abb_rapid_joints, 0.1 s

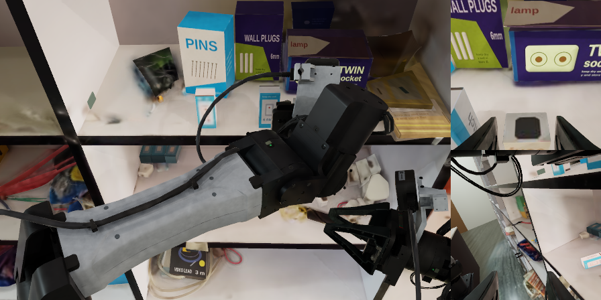R joints 0 54 21 42 -70 27, 230 -121 274, 32 94 5, 90 -29 -32, 35. L joints -57 111 110 -26 -57 -22, 389 -73 353, 97 3 -25, 3 -100 -1, 42. Camera -80 1 728, 70 7 -71, 7 -100 -3
T_ROB_R: MoveAbsJ [0.5,53.6,21.0,42.0,-70.4,27.4], vmax, fine, tool0;
T_ROB_R: g_MoveTo 35.4;
T_ROB_L: MoveAbsJ [-57.5,110.5,110.0,-26.0,-56.6,-22.1], vmax, fine, tool0;
T_ROB_L: g_MoveTo 42.0;

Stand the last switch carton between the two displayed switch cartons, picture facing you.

T_ROB_R: g_MoveTo 35.6;
T_ROB_L: MoveAbsJ [-58.0,109.9,109.6,-26.7,-57.4,-23.3], vmax, fine, tool0;
T_ROB_L: g_MoveTo 42.4;
